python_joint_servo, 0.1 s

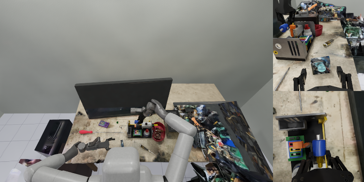R joints 112 27 -126 -72 64 23 57, 505 -78 134, 1 42 -91, 100 -3 0, 30. L joints -81 78 125 -103 -67 -35 -43, 320 136 83, 17 -97 -15, -99 -17 1, 71. Camera -82 -40 1149, 70 -2 -72, -2 -100 1
right.servo_j([1.949, 0.468, -2.201, -1.258, 1.117, 0.401, 0.990])
right.gripper.move(0.030)
left.servo_j([-1.407, 1.358, 2.190, -1.803, -1.174, -0.618, -0.755])
left.gripper.move(0.071)

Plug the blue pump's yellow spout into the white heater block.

right.servo_j([1.939, 0.472, -2.202, -1.260, 1.114, 0.384, 0.985])
right.gripper.move(0.000)
left.gripper.move(0.072)
